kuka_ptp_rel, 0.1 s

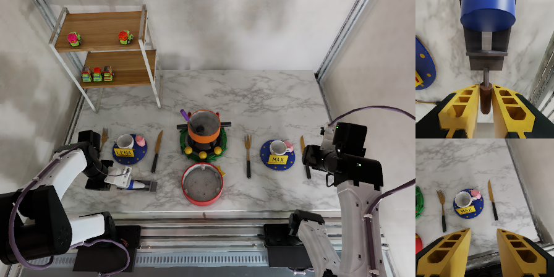R joints -12 46 50 -61 0 -1, 203 -355 198, 53 -13 -84, -23 -97 0, 37. L joints 12 74 36 -52 -1 105, 177 337 41, 1 1 -100, -100 8 -1, 16. Camera -109 -6 850, 50 -1 -86, -1 -100 1

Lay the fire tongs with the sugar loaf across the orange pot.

R: GRIP(38.4)
L: PTP_REL {A1 0.07, A2 0.00, A3 0.00, A4 0.03, A5 0.00, A6 0.07}
L: GRIP(9.5)
